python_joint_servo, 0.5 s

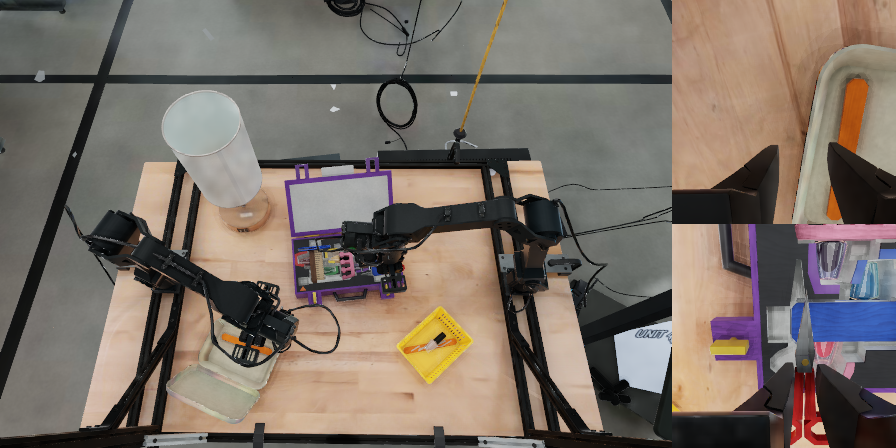R joints -3 109 85 -65 -1 -10, 21 -106 109, 0 0 -100, 99 12 0, 10. L joints -24 100 63 -54 0 -10, -128 193 70, 0 0 -100, -97 25 0, 24. Camera -299 4 1055, 41 1 -91, 1 -100 -1
right.servo_j([-0.044, 1.908, 1.481, -1.133, -0.010, -0.168])
right.gripper.move(0.010)
left.servo_j([-0.415, 1.745, 1.107, -0.941, 0.001, -0.177])
left.gripper.move(0.024)

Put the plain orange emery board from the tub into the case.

right.servo_j([-0.044, 1.951, 1.419, -1.022, -0.010, -0.175])
right.gripper.move(0.000)
left.servo_j([-0.520, 1.756, 1.092, -0.913, 0.001, -0.233])
left.gripper.move(0.025)
